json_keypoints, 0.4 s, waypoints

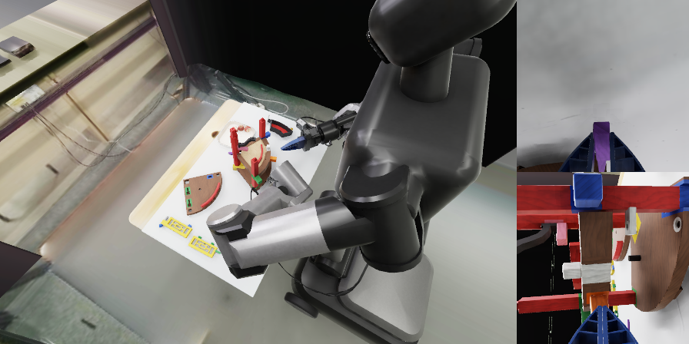R 291 -141 102, 68 73 -12, -6 -10 -99, 0. L 246 82 46, 27 -9 -96, 31 95 0, 11. Camera 104 436 910, 24 -45 -86, -88 -47 0
{"right": {"points": [209.6, -228.6, 116.2, 291.3, -140.2, 112.2, 290.1, -142.3, 92.4]}, "left": {"points": [213.7, 92.4, 161.1, 251.0, 96.5, 46.1, 241.6, 67.2, 46.1]}}

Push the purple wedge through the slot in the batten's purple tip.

{"right": {"points": [314.0, -305.3, 182.7, 368.4, -204.3, 146.4, 366.2, -211.6, 127.9]}, "left": {"points": [297.2, 131.4, 215.7, 330.6, 118.3, 100.8, 318.3, 102.6, 100.7]}}
